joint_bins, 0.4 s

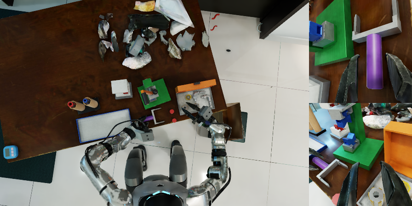R joints -22 -40 7 26 41 0 53, 349 -142 106, 65 75 -13, 73 -66 -18, 26. L joints -69 50 -114 5 -34 -12 22, 299 43 25, 55 -64 -54, -79 -17 -60, 33. Camera 261 5 1189, 10 -1 -99, -5 -100 0

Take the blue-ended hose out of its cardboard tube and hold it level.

128 128 128 128 128 128 128 87 125 139 126 113 130 131 129 112
